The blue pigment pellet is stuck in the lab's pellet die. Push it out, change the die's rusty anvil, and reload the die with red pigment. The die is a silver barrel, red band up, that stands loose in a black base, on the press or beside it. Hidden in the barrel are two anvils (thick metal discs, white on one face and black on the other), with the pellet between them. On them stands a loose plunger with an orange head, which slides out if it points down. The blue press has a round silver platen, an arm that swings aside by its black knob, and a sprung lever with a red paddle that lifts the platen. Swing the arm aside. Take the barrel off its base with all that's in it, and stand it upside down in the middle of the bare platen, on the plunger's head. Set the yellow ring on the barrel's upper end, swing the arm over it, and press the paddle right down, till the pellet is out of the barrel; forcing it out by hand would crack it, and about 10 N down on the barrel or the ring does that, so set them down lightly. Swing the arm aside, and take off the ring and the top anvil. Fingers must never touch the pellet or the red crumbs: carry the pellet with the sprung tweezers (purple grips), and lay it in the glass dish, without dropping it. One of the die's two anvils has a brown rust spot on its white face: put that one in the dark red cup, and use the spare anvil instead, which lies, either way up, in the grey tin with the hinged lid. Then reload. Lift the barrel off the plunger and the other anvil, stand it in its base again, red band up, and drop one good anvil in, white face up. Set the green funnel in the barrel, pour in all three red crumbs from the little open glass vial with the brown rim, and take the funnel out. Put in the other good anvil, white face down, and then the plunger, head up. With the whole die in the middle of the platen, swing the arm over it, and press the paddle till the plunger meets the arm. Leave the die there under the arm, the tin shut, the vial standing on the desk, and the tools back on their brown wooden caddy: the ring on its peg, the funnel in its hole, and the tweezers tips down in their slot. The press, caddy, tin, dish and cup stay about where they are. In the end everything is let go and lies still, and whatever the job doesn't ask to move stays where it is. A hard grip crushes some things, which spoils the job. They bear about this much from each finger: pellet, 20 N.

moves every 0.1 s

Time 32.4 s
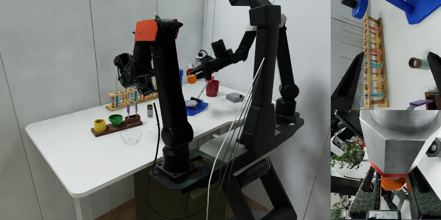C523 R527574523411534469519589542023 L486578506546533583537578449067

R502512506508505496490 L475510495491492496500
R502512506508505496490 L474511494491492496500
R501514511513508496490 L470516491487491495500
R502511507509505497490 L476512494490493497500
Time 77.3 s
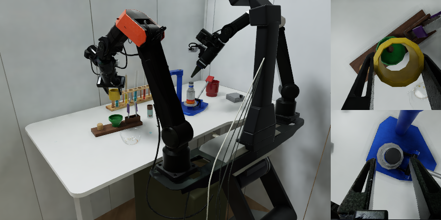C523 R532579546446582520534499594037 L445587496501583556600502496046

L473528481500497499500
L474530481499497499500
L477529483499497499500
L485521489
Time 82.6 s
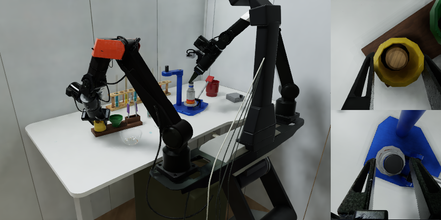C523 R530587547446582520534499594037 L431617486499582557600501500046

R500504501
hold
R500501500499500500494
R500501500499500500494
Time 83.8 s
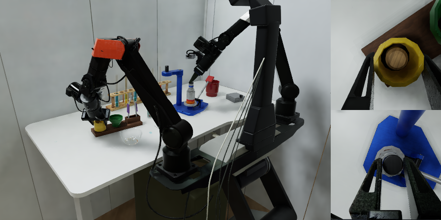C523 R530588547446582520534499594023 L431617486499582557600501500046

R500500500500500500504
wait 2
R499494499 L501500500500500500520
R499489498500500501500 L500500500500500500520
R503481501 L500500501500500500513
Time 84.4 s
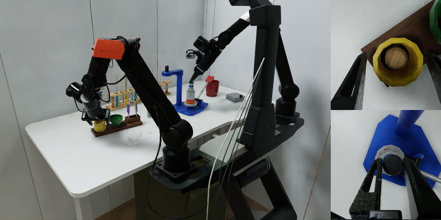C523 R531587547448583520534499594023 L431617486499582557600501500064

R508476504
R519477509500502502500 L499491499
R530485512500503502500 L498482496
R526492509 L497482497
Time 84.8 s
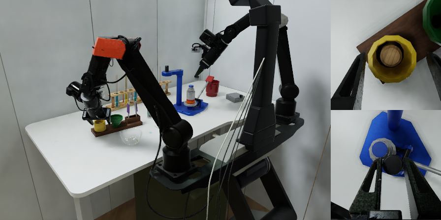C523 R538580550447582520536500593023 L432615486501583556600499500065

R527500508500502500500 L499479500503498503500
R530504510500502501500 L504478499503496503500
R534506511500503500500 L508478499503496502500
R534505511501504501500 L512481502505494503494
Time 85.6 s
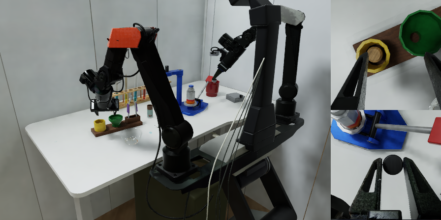C523 R562586558448582524542500591023 L439605487484576564598504520060

R532507509501503500500 L524492509506495503500
R530507508500503500500 L527494509507493503500
R528506508500503501500 L532494512509490504500
R518503505 L538494513510490504500
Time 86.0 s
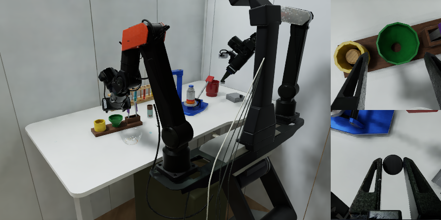C523 R573590560449582525545500590023 L448603491470567568593505536060

R507500502 L539495514510492503500
L528497510506497502500
R499498500 L524500509505498501500
R500498500 L519499509506495501500
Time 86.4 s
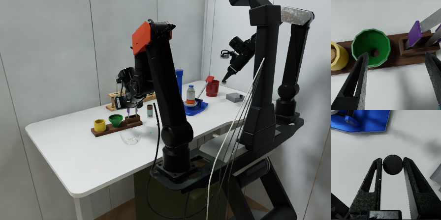C523 R574590561449582526545500589023 L457601495461558571589504546060

R500498500 L521501509505496501500
L519503507503497501500
L514503505502499500500
L511502504502499500500
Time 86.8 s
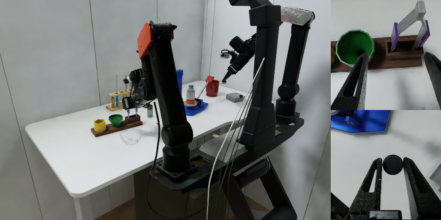C523 R574589561449582526545500589023 L462601497456554572586503551060

L509501504502498500500
L510501504502498500500
L509501504502498500500
L509501504502499500500
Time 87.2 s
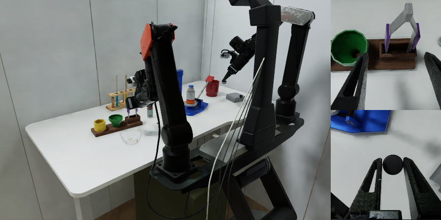C523 R574589561449582526545500589023 L465600499453551572584501554060

L509501503502499500500
L506502501
L504502500
hold
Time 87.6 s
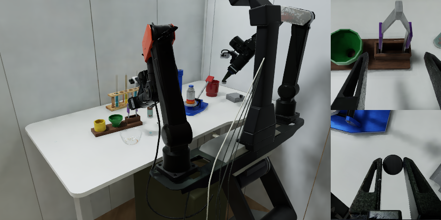C523 R574589561449582526545500589023 L467601499452550572584500555060

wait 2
L496503504
L493505509
L490509513
L490510513
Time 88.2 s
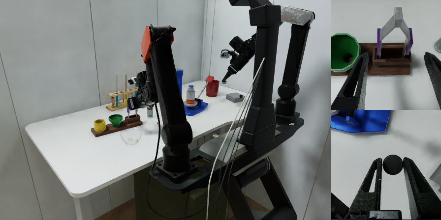C523 R574589561449582526545500589023 L465602503453550573584500555060

L491511511
L494508507
L495505506
L495504506
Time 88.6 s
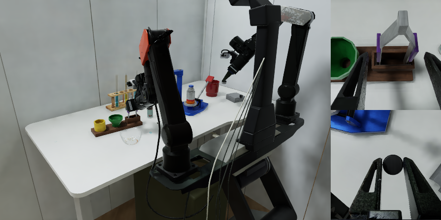C523 R574589561449582526545500589023 L463605505453551572584500555060

L495505506
L495505506
L496503505
L496502505
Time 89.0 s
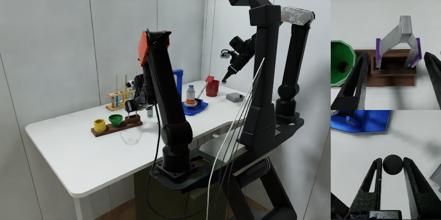C523 R574589561449582526545500589023 L462607507453551572584500555060

L496503505
L496502504
L497501502
L498500501500500501477
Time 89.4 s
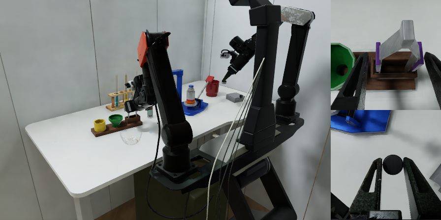C523 R574589561449582526545500589023 L462607508453551572584500555055

L498499501500500501477
L499500501500500500488
hold
hold
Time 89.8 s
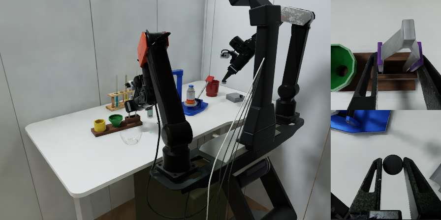C523 R574589561449582526545500589023 L462607508453550572584500555039

hold
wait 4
L500494500
L499489501501500501500
L501482501
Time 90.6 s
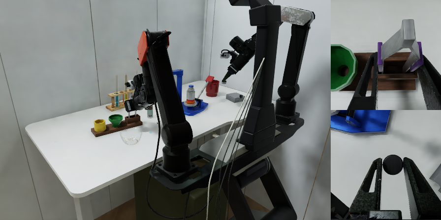C523 R574589561449582526545500589023 L461606508453551572584501555039

L502477502502501500500
L501473502
L500470502
L502469503
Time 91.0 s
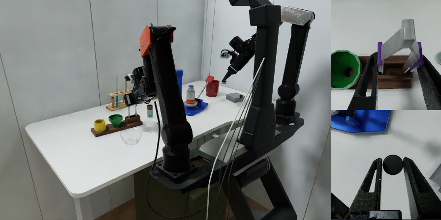C523 R574589561449582526545500589023 L462599508453552571584501555039

L504468505502502501500
L514466511503506501500
L523463517503509501500
L531468520503511501500
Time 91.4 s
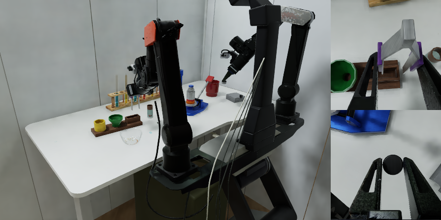C523 R574589561449582526545500589023 L466589511458552574587501549039

L533471521503511501500
L534478520502511500500
L535480520502511500500
L536483520502511501500
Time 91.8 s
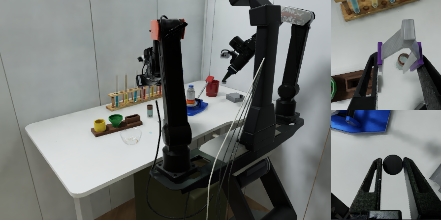C523 R574589561449582526545500589023 L476583518467551579592500538039

L536484520502510501500
L536486520501510500500
L537488520500511500500
L537489520500511500500
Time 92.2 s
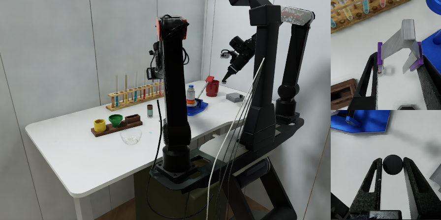C523 R574589561449582526545500589023 L491576526478550584597501525039

L537490520500510499500
L537490519500510499500
L537490519500511500500
L537490519500511500500
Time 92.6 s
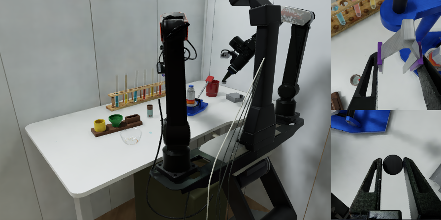C523 R574589561449582526545500589023 L501573532488550586599501514039

L537490519500510500500
L537491519500510500500
L538493519500511500500
L537496518499511500500
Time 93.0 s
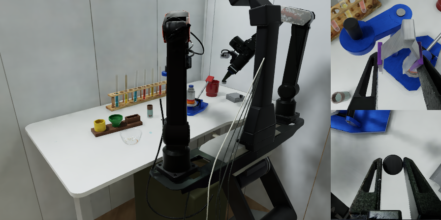C523 R574589561449582526545500589023 L516568540501550587600501499039

L534499516499510499500
L525500512499507499500
L520504510499505500500
L519505508500505500500
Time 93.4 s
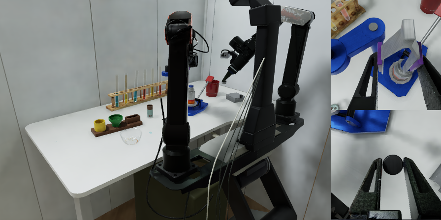C523 R574589561449582526545500589023 L524568545508550586600500491039

L518506507500505500500
L515505506499504500500
L513503505500504500500
L511503504500503500500
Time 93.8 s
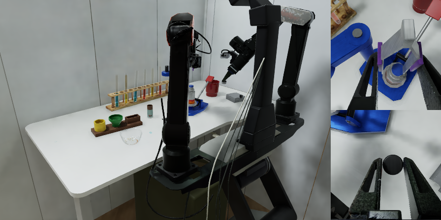C523 R574589561449582526545500589023 L529569547512551585599500486039

L508502502
L506503502
L506505501500502500500
L506507501
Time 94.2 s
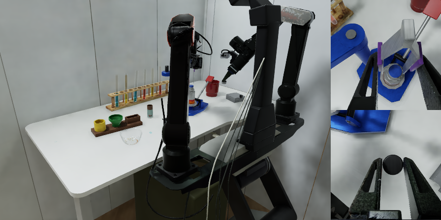C523 R574589561449582526545500589023 L530571548513551585599500485039

L505505501
L504503500
L504501500
L503500500
L503500499
L503501499
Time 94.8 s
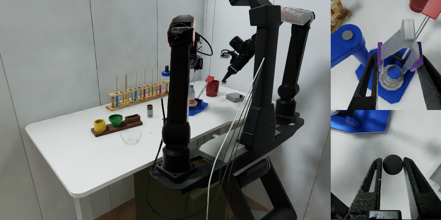C523 R574589561449582526545500589023 L531571549514551585599500484039

L502500499
hold
hold
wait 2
L500503500
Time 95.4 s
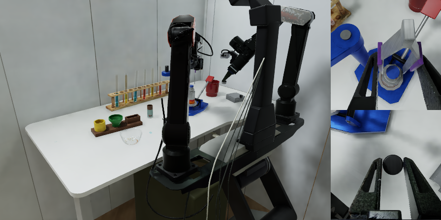C523 R574589561449582526545500589023 L531572548514551585599500484039

L500505500
L500508499
L500509499
L500508499499501501500
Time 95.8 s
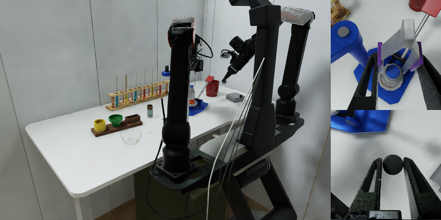C523 R574589561449582526545500589023 L531574548514550585599501483039

L500507499
L499507500
L499505500
L499503500
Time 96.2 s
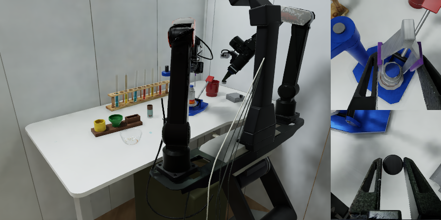C523 R574589561449582526545500589023 L532575548514551585598501483039

hold
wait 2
L500501500500500500495
L500501500500500500495
L500500500500500500490
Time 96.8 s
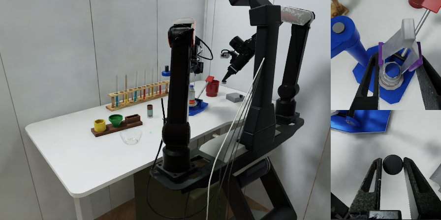C523 R574589561449582526545500589023 L532576548514551585598501483036

L500500500500500500491
L500500500500500500493
L500500500500500500495
L500500500500500500495
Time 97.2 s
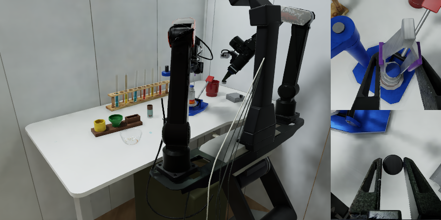C523 R574589561449582526545500589023 L532576548514551585598501483035

L500500500500500500505
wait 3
L500494500
L501489500
L498483499
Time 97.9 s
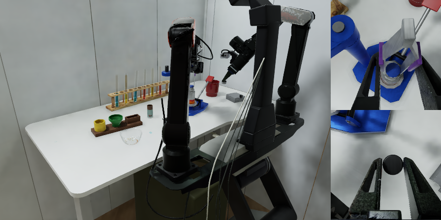C523 R574589561449582526545500589023 L532576548514552584598501482035

L495477498
L486476488
L478478479501501500500
L480485482
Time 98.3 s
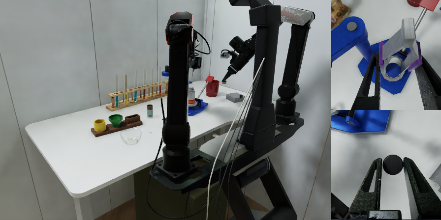C523 R574589561449582526545500589023 L528569543516552584598501480035

L478490481500499499500
L476495475
L471497471499500500500
L478492481
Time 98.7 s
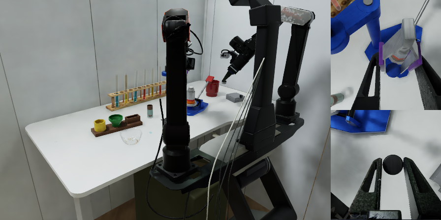C523 R574589561449582526545500589023 L520569534518554582598500479035

L478493481
L477500476500500500500
L472503471
L478498481
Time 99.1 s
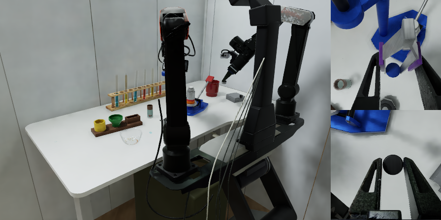C523 R574589561449582526545500589023 L512570526519555581597500478035

L478498480
L477501476501500500500
L472505471
L478501481
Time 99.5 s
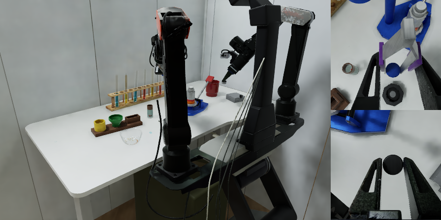C523 R574589561449582526545500589023 L505572517520555581597499477035

L479501480
L477503476
L472506470
L479503480
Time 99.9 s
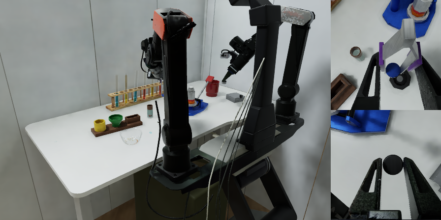C523 R574589561449582526545500589023 L498574508520555581597499476035

L479503480
L478505476500499500500
L473508470
L479505479499497500500
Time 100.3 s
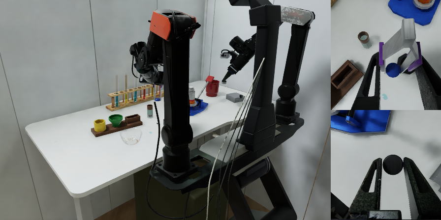C523 R574589561449582526545500589023 L490577500520555581597500476035

L479506478500497500500
L478507474
L474511469499496500500
L480507479499495499500
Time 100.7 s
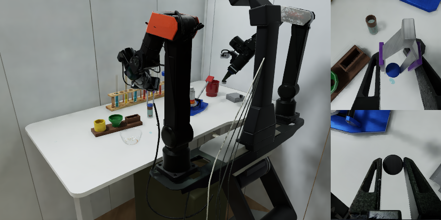C523 R574589561449582526545500589023 L483579491520554582597501476035

L481508479499496499500
L480510475500498500500
L475515469499495498500
L482511479499495498500
